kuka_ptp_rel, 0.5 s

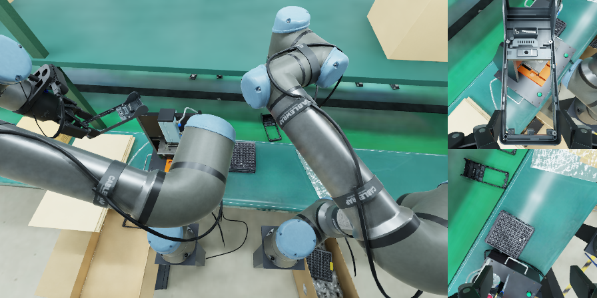R joints -56 -73 -94 -102 91 95, 373 -122 394, 1 -1 -100, -87 -49 0, 88. L joints -9 -71 -83 -133 73 137, 248 411 465, 25 -35 -90, -81 -58 0, 70. Camera -126 1 953, 53 4 -85, 4 -100 -2

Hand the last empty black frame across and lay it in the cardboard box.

R: PTP_REL {A1 -6.31, A2 -0.37, A3 -15.72, A4 16.48, A5 -1.10, A6 -18.02}
R: GRIP(87.5)
L: PTP_REL {A1 24.09, A2 2.39, A3 -8.11, A4 3.85, A5 2.46, A6 7.25}
L: GRIP(39.9)
